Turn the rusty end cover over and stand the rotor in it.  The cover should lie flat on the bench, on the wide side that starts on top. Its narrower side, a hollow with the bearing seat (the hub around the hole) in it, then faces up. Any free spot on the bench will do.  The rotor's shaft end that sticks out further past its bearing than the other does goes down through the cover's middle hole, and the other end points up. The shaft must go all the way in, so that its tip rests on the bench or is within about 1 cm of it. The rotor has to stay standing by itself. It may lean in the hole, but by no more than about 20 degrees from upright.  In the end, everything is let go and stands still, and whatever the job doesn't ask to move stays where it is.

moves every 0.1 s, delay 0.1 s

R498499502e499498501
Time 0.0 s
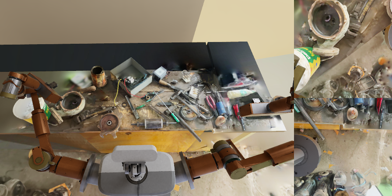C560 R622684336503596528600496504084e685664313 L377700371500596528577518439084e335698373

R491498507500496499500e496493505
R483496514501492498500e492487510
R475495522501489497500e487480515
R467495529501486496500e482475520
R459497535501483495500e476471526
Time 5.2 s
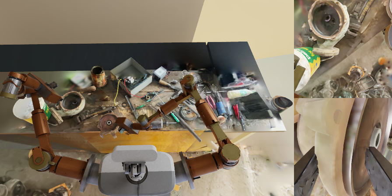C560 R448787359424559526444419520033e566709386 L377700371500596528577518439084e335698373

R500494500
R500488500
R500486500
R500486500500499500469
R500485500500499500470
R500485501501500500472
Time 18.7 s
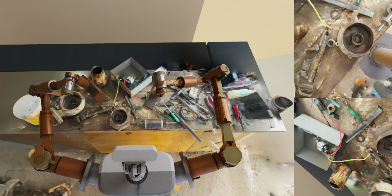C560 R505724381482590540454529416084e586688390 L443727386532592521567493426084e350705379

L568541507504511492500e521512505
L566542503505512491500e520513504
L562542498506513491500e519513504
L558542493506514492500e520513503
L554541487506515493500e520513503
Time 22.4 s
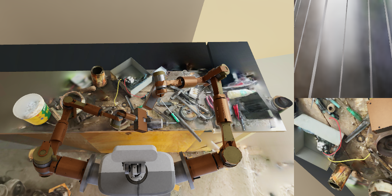C560 R505724381482590540454529416084e586688390 L511796365571571504505500400069e377740378

L501500500500500500460
L500500500500500500460
L500500500500500500460
L500494500
L500488500
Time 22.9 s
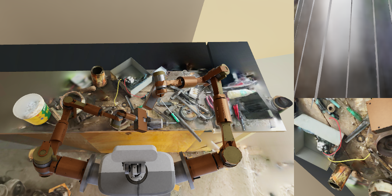C560 R505724381482590540454529416084e586688390 L511796365571571503505500400069e377739378

L500486500
L501484500
L502482500
L503479501
L504479501
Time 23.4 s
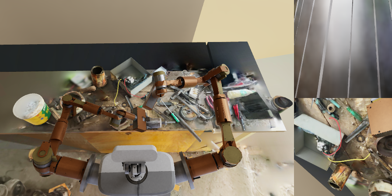C560 R505724381482590540454529416084e586688390 L509792365568574503506499400068e377736379

L504483500
L503483500e501498501
L503481500e500497501
L503479500
L503479500
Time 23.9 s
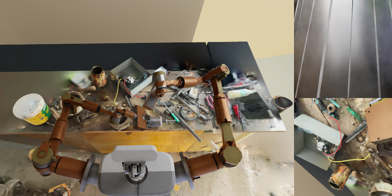C560 R505724381482590540454529416084e586688390 L509785365568574503506499400068e377732381

L504480500
L504480500
L503479500
L503482501
L503489501e500502500
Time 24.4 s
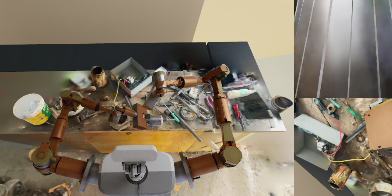C560 R505724381482590540454529416084e586688390 L510778364568573503505499400068e378728382

L503493500e500505499
L503495500
L503495500
L503494500
L503494500
L503494500
L503494500
L503494500
L503494500
L503494500
L503494500
L503494500
L502494502500499498490e500499500
L499495505497496499490e497497501
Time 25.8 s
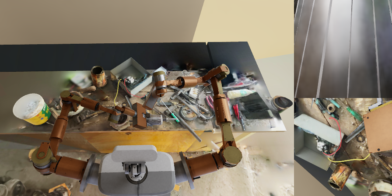C560 R505724381482590540454529416084e586688390 L509778365568573503507498400068e377728382

L494495509494493501490e494492502
L488495513490489503490e491488502
L483494518487485503490e487484503
L479492520485482504490e483481502
L475490522483479504490e481479502
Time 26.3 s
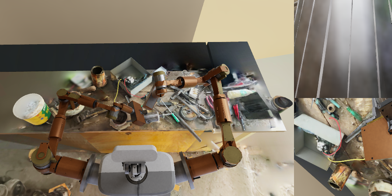C560 R505724381482590540454529416084e586688390 L501778371562579503531479407068e372722383

L472488522480477504490e478477501
L470484522479474505490e477474500
L469481520477471505490e477472499
L468477517476470504490e474472497
L468473515476469503490e472471495
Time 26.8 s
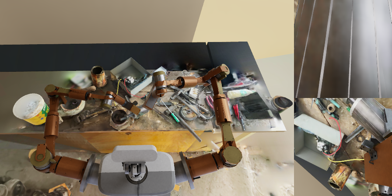C560 R505724381482590540454529416084e586688390 L483772379553585497574453451068e361709382

L469470512476469503490e472471494
L470466509474469503490e472472492
L471463506474469502490e472473490
L474460503475469502490e472473488
L477458499475470501490e473475487
